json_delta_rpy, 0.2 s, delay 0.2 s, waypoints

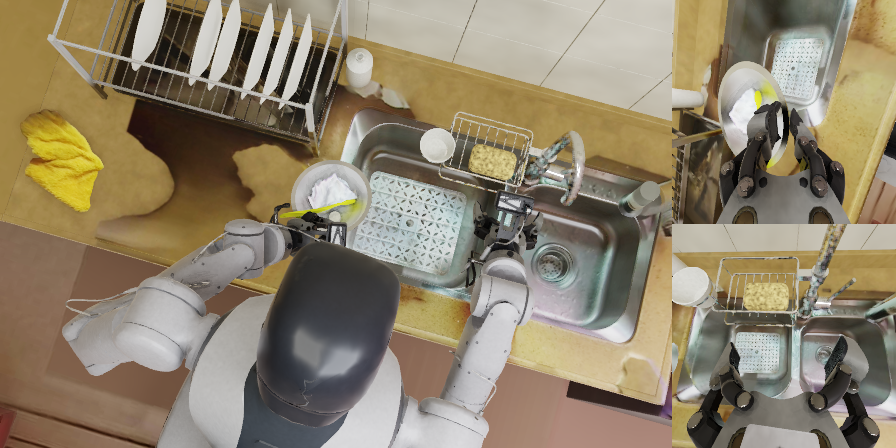R 459 -238 181, 80 14 -59, 16 -99 -1, 121. L 293 76 98, 48 -52 -71, -88 -32 -36, 11. Camera 63 -32 1831, 14 6 -99, 38 -92 0

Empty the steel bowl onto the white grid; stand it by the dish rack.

{"left": {"position": {"x": 16.2, "y": -25.8, "z": 0.0}, "rotation": {"roll": -3.3, "pitch": 1.9, "yaw": -0.9}, "grip": 0.00}}
